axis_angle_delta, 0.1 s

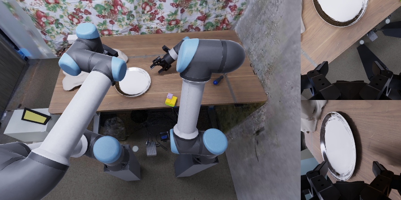R 561 -18 76, -17 74 -66, 14 -64 -76, 85. L 330 252 299, -2 0 -100, -65 -76 1, 85. Camera -188 48 968, 50 -1 -87, -7 -100 -2

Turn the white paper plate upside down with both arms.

right position: 0.1 0.3 -0.4; rotation: 0.78 -0.02 0.63 1.0
left position: 0.0 0.0 0.0
